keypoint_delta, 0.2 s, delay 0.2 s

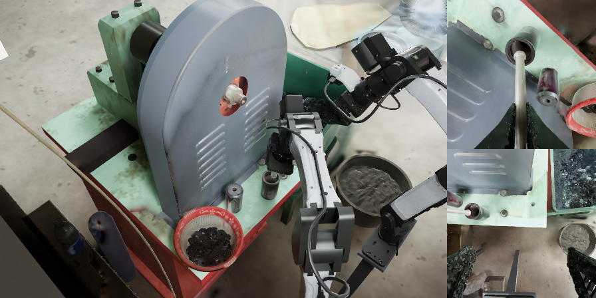R 309 703 704, -34 89 30, 67 1 74, 94. L 132 814 609, -20 94 29, -16 26 -95, 12. Camera 1006, 0 78 63, 100 0 0

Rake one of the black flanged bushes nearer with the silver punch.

R500500500 L422479420529486560503483531
